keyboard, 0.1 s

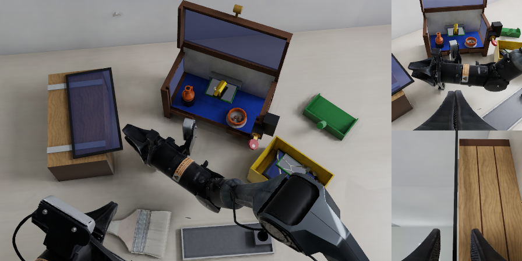R -140 858 420, -80 0 59, 0 100 0, 28. L -134 670 195, 42 47 77, 87 2 -49, 0. Camera 950, 0 89 45, 100 0 0

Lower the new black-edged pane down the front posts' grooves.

R> a4 w3 x1
